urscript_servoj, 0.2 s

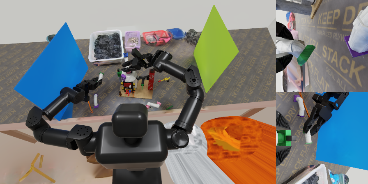R joints 74 -149 -74 -81 -83 16 38, 562 64 260, 11 86 -50, 99 -12 0, 32. L joints -67 77 -75 -110 -97 -23 -6, 562 279 111, 75 -38 -54, 45 89 -1, 26. Camera -167 -34 1178, 49 0 -87, -3 -100 -1
servoj([1.2849, -2.6009, -1.2912, -1.4060, -1.4491, 0.2853, 0.6670]) # right
rq_move(168) # right
servoj([-1.1663, 1.3397, -1.3115, -1.9133, -1.6923, -0.4060, -0.1050]) # left
rq_move(185) # left

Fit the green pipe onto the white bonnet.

rq_move(171) # right
servoj([-1.1392, 1.3797, -1.3360, -1.9712, -1.8563, -0.3212, -0.1290]) # left
rq_move(255) # left
